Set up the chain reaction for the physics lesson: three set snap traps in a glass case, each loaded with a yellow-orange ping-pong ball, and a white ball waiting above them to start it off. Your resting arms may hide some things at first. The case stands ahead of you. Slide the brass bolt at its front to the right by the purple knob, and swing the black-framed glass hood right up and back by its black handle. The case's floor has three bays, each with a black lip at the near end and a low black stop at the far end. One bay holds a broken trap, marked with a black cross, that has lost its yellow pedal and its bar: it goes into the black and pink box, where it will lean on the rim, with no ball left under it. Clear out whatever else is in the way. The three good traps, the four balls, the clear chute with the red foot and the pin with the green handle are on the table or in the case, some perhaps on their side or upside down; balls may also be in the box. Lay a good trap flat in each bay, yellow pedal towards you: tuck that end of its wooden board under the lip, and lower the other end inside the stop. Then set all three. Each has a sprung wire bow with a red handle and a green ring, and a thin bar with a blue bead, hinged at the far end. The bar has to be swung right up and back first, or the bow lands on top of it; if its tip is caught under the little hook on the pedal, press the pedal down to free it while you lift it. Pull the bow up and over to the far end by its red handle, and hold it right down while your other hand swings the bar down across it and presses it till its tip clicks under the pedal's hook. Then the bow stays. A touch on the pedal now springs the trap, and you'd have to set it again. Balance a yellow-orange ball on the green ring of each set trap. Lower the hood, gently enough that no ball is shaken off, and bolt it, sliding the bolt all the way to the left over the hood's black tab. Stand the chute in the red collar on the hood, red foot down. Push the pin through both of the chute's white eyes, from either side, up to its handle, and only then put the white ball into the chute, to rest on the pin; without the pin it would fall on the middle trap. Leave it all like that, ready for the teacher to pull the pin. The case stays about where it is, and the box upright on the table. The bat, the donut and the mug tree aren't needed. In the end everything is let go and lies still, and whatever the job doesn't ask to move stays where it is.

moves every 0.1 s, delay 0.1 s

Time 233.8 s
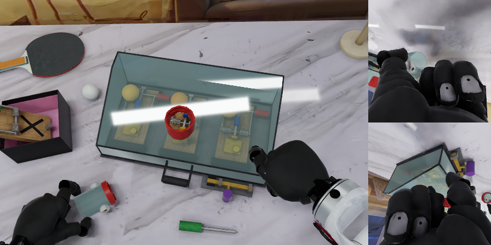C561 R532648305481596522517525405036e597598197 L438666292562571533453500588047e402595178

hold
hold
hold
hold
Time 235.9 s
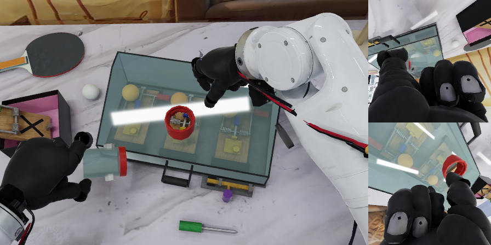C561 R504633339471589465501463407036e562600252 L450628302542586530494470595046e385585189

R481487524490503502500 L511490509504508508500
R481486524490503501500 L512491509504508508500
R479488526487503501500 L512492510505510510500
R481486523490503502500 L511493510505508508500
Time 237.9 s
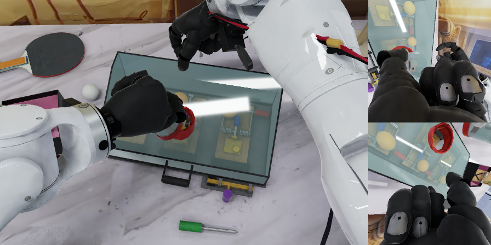C561 R493627352465577447498443418036e546579272 L479618325497583555587474543046e391591235

L515497514507512513500
L515499513506512513500
L514498512506512512500
L512499511506510510500
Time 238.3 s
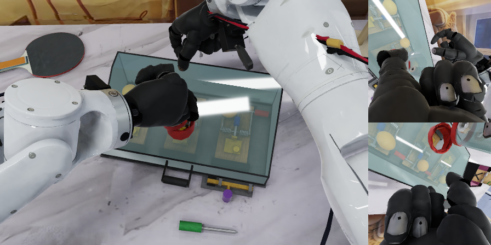C561 R493627352465577447498443418036e546579272 L485617330493577564596488524046e394589244

L508499509504507508500
L506503505502504505500e500489513
L503505504502503503500e499490510
L501507504502502504500
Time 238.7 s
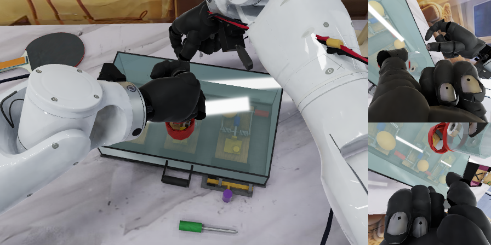C561 R493627352465577447498443418036e546579272 L489617332493572569599496515046e396586250

L501507504501502503500
L503507502501502502500
L501506503501502502500
L501504501
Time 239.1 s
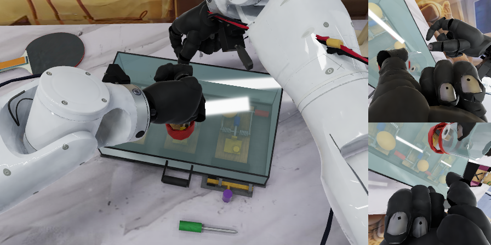C561 R493627352465577447498443418036e546579272 L489620333492571570599500512046e396585252

hold
hold
hold
L501503501
L502506500
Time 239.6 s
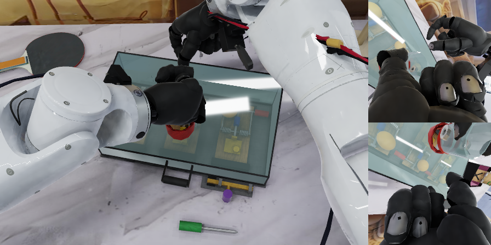C561 R493627352465577447498443418036e546579272 L490621333492570571599500511046e396585252

L502508499
L501509499
L501509499
L501509499
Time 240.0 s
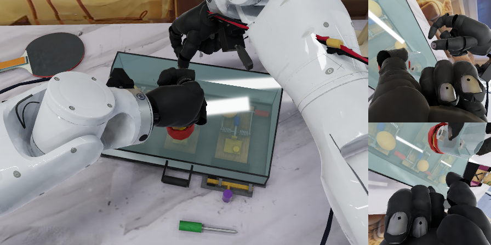C561 R493627352465577447498443418036e546579272 L490623334492570571599500511046e397585252

L500507499
L500507499
L500508499
L500507499
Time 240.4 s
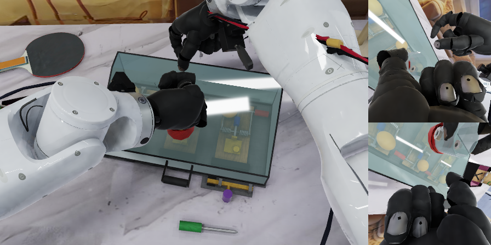C561 R493627352465577447498443418036e546579272 L490625334492570571599500511046e397586252

L500505499
L499505498
L499505498
L499505498
L499505498
L499505498
L499505498
L499505498
L499504498
L499504498
L499505498
L499505498
L499504498
L499503498
L499501498
L499500498
L499498498
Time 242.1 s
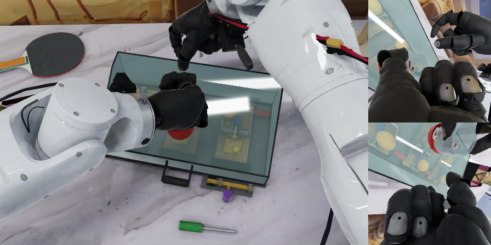C561 R493627352465577447498443418036e546579272 L491626334492570571599500511046e397586252

L499500497
L499501498
L499503498
L500505499
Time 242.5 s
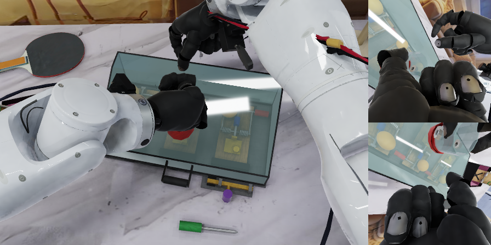C561 R493627352465577447498443418036e546579272 L490626333492570571599500511046e397586252

L500504499
L499504498
L499504498
L499504498
L499504498
L499504498
L499504498
L499504498
L499504498
L499504498
L499504498
L499504498
L499504498
L499502498
L499499499
L499501498
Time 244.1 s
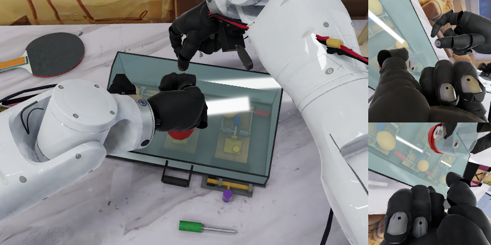C561 R493627352465577447498443418036e546579272 L491626333492570571599500511046e397586251

L498503497
L498505497
L499506498
L500503500
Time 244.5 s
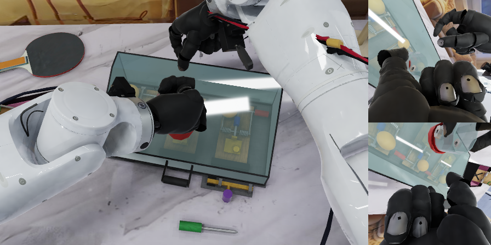C561 R493627352465577447498443418036e546579272 L490627332492570571599500511046e397586251

hold
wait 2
R497502496499495504500
R494504491499491508500 L500502500
R494505489498490509500 L500502500500500500514
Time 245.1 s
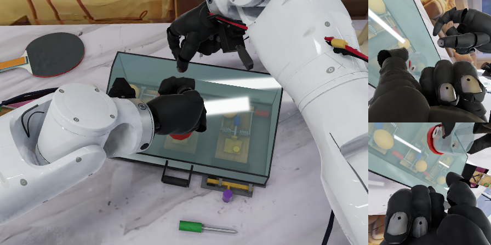C561 R492627351464576445505443418036e545578272 L490627332492570571599500511046e397586251

R494506489498490510500 L500502499500500500511
R497504494499494506500 L500487499500500500516
L500469501500500500515
L501463495500496497505
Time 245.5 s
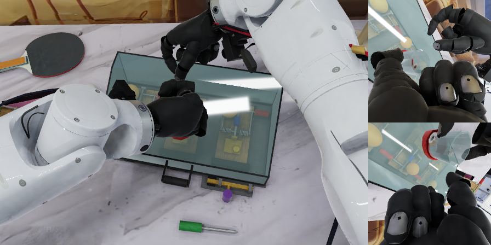C561 R490629348463571440519443420036e545578272 L490627331491572569599501511060e397586250

L502468487498492495500
L503488480495489492500
L504501480494487490500e502513487
L503511479492486490500e503513486
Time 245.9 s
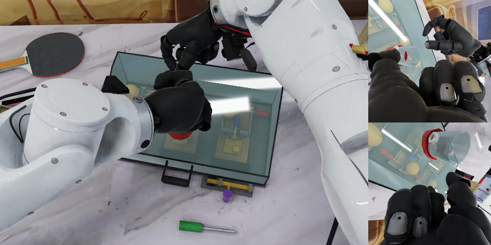C561 R490629348463571440520443420036e545578272 L490619326488576564597495524063e397589248

L502512480492486491500
L502512480492486491495
L503511480492486491495
L503511480492486490500
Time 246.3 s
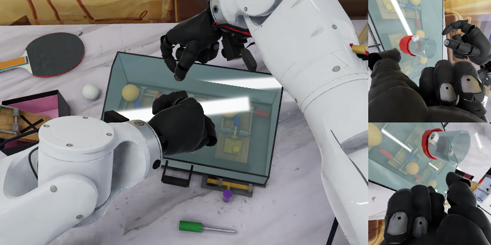C561 R490629348463571440520443420036e545578272 L490625318486585551588488545061e399595241

L502512480492486490500
L501512480492485491496
L502512481492485491500
L503512480492486490500
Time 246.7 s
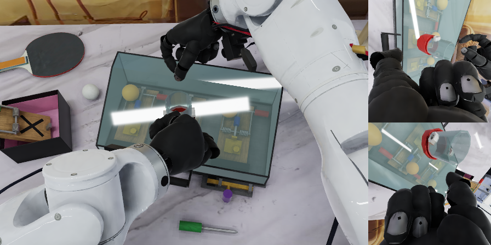C561 R490629348463571440520443420036e545578272 L490630310488592537575484565057e402601233

L502512480492486490500
L501512480492486491500
L501512481492486491500
L501512481492485490494
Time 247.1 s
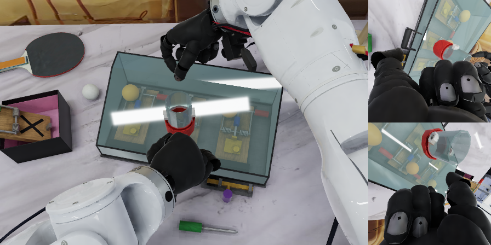C561 R490629348463571440520443420036e545578272 L490636302494597523558484580056e405606225

L501512481492485490494
L501513480491486491500
L501512481491486491500
L500506489495491494500
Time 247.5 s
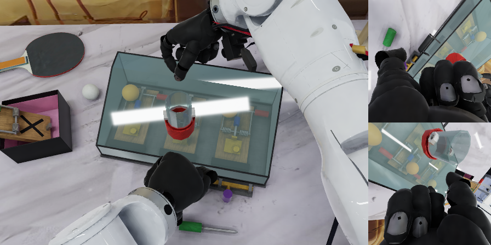C561 R490629348463571440520443420036e545578272 L491642294503599510538489592049e408608216

L500505491496492495500
L500506491496490494500
L500507489495491495500
L499503494497495497500
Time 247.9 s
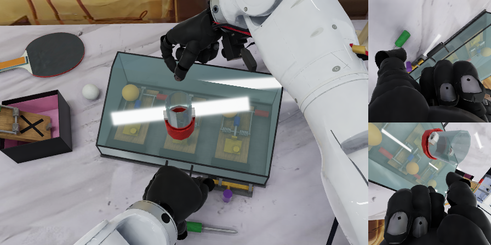C561 R490629348463571440520443420036e545578272 L491646289510599504525494597049e410610211

L499502496498495497494
L500501496498495497494
L500502495498495497500
L499502496498495497500
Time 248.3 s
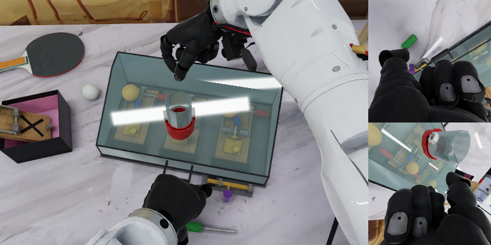C561 R490629348463571440520443420036e545578272 L491648286513599500518498598043e411610207

L500502496498495497500
L500501497498495496500
L500500498499496497500
hold
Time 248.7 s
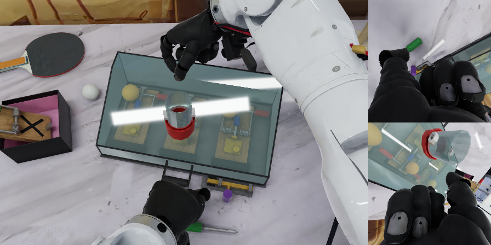C561 R490629348463571440520443420036e545578272 L491650284517598497512500599043e412610205

L499498502
L499497503
L499497503
L499498502
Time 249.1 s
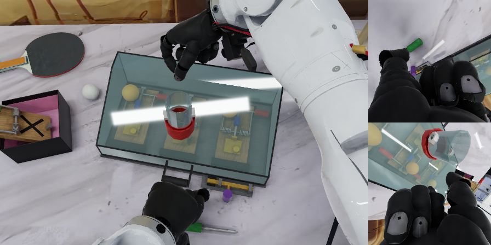C561 R490629348463571440520443420036e545578272 L491650284518598497511501599043e412610204

L499499501
L500499501
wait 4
L499513501
L498527501500499500500
L496534498
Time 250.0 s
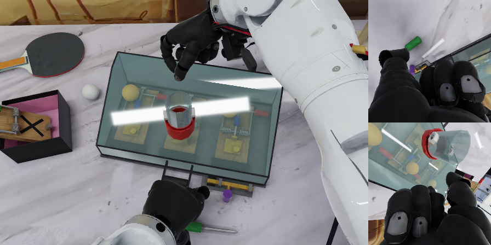C561 R490629348463571440520443420036e545578272 L491652285519598499511499599043e412610204

L497530497
L499522498499499501500
L500518498
L501516498
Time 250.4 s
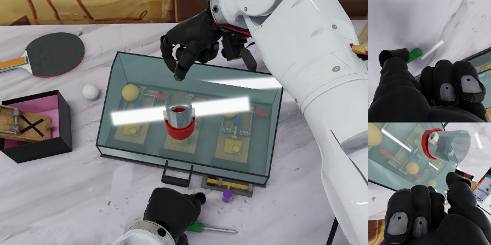C561 R490629348463571440520443420036e545578272 L490662285518598499509499600043e413610203

L500513497
L502510497499500500494
L504509498499500500494
L505509498
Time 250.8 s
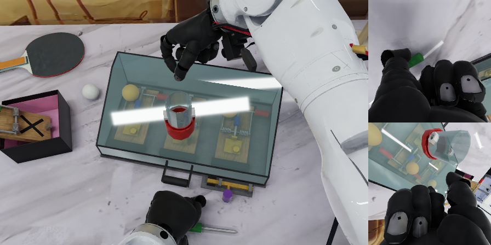C561 R490629348463571440520443420036e545578272 L490666285518598499509500600038e414611202

L506505499500500500488
L507503499500500500488
L507502500
L504502500500500500478
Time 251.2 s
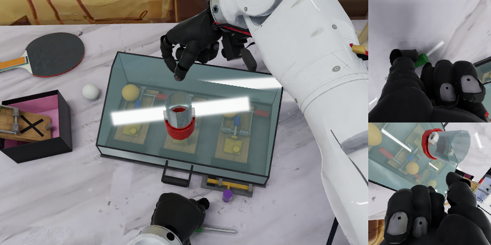C561 R490629348463571440520443420036e545578272 L493668285518598498509500600024e416611203

L501502499500500500477
L500502499500500500490
L500502499500501501490
L500502498500501501490
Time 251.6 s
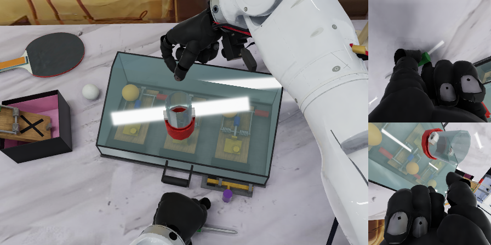C561 R490629348463571440520443420036e545578272 L493668285518598499508500600015e416612203

L500502498
L499502499
L499502499
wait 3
L498483500
L497465501
L491462514501498498490
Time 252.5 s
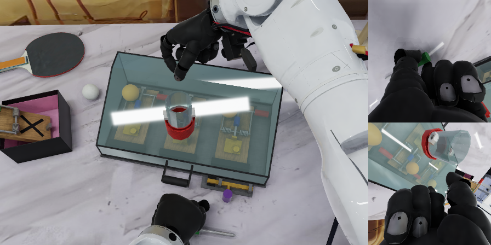C561 R490629348463571440520443420036e545578272 L492665284516599497509502600015e415611203

L482472524502497497490
L477480526502496498490
L477481526502496498490
L476482527502497498490
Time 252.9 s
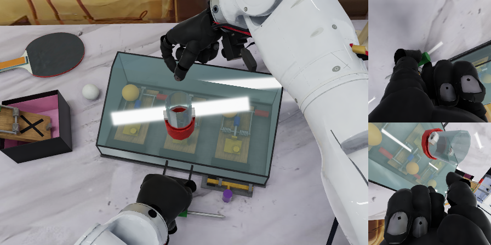C561 R490629348463571440520443420036e545578272 L486656291519598497506501600015e412610206

L475483528502497499490
L475483528502496499490
L475482528502496498490
L474483527502497499490
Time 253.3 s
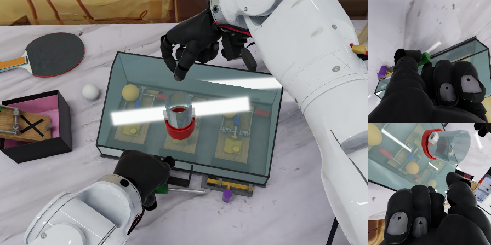C561 R490629348463571440520443420036e545578272 L476651301521598499502501600015e409609209

L474484527502497499490
L474484527502496498490
L474484527502496499490
L474483527502496499490
